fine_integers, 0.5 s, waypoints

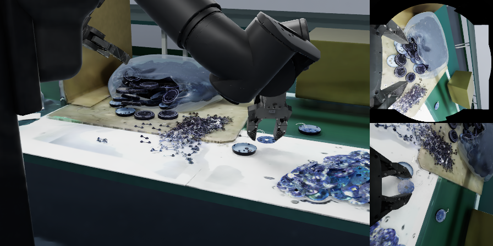R 451 -249 45, 42 36 -83, 66 -75 1, 49. L 366 227 184, 79 -11 -61, -15 -99 -1, 108. Camera -486 -850 485, 68 65 -35, 69 -72 0
45082,-24868,4515,-26453,-10073,-8093,4893,36637,22682,18412,27592,-2160,13635,10800

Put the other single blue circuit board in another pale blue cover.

41054,-20375,2984,-26540,-9731,-8112,3836,36637,22682,18412,27592,-2160,13635,10800
